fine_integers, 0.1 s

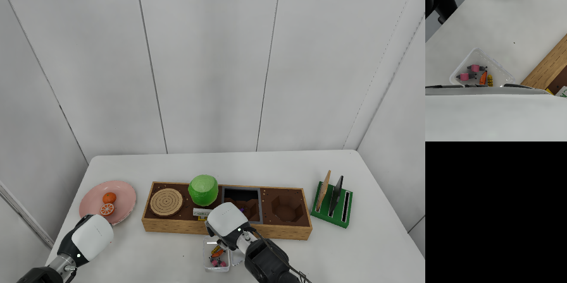R 387 24 99, -6 35 -93, 75 63 19, 17, tips -58 134 172, -53 173 165, -41 122 106, -58 127 97, -85 124 93. L 390 383 136, 55 52 -65, 69 -73 1, 57, tips -4 114 189, -5 191 182, 5 124 115, 24 129 113, 45 130 116. Camera 13 36 834, 74 -1 -68, -2 -100 -1
38723,2403,9875,-11917,-26507,-4507,1689,-5784,13382,17167,-5273,17336,16526,-4070,12206,10577,-5837,12672,9704,-8520,12378,9265,38997,38268,13619,-24232,-9642,-11166,5665,-434,11401,18862,-538,19086,18155,469,12374,11468,2351,12948,11268,4459,13001,11631

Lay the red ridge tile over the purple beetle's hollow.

38738,2409,9870,-11916,-26511,-4508,2328,-5772,13424,17154,-5256,17260,16510,-4070,12206,10577,-5837,12672,9704,-8519,12378,9264,39077,38387,14582,-24094,-9570,-11301,1133,-433,11395,18863,-538,19083,18155,469,12374,11468,2351,12948,11268,4459,13001,11631
